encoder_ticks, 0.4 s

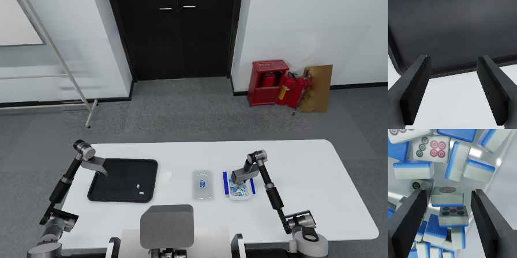R joints 129 -69 -111 -80 32 111 0, 486 -348 31, 0 0 -100, 30 -95 0, 31. L joints -120 -61 115 -110 -43 121 -22, 491 464 194, 1 0 -100, -26 -97 0, 32. Camera -62 -64 1258, 63 0 -78, -2 -100 -2
3520,1264,780,1135,2413,3309,2045,31,684,1351,3358,792,1555,3421,1795,32

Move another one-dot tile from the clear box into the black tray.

3518,1264,776,1137,2411,3305,2042,31,684,1354,3352,794,1550,3420,1800,32
